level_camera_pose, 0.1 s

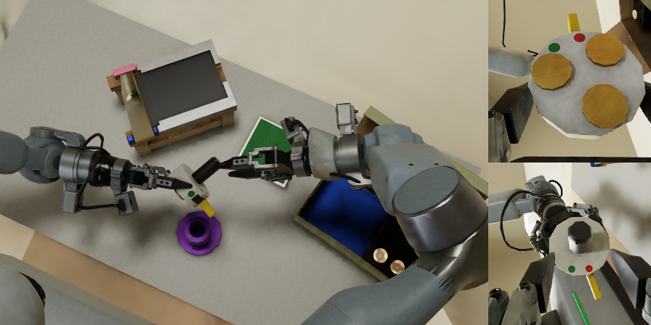R -29 1104 262, -93 36 -3, 36 93 -6, 52. L -95 1130 240, 98 -6 -18, 11 96 27, 79. Camera 1380, 0 97 24, 100 0 0
R493776315407536497536593494052 L476782310598494482511596527079

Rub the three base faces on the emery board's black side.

R493776315407536497536593494054 L476783309598494482511596527039
